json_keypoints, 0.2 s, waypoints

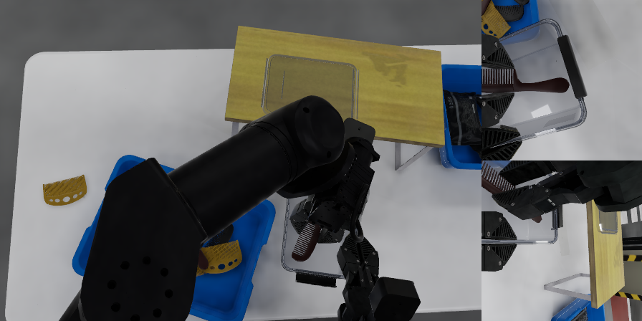R 406 -19 128, 81 -8 -57, -13 -99 -5, 4. L 426 54 128, -13 6 -99, -42 -91 0, 32. Camera 294 210 869, 33 -4 -94, 0 -100 4
{"right": {"points": [308.2, -9.2, 197.2, 407.5, -6.7, 128.8, 404.4, -30.7, 127.7]}, "left": {"points": [441.5, 47.2, 246.9, 415.0, 30.6, 128.2, 436.9, 77.9, 128.1]}}

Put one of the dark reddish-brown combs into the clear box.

{"right": {"points": [308.6, -9.5, 197.3, 407.7, -9.1, 129.0, 405.1, -28.9, 128.1]}, "left": {"points": [441.3, 45.7, 247.0, 413.2, 24.7, 128.3, 438.7, 79.8, 128.0]}}
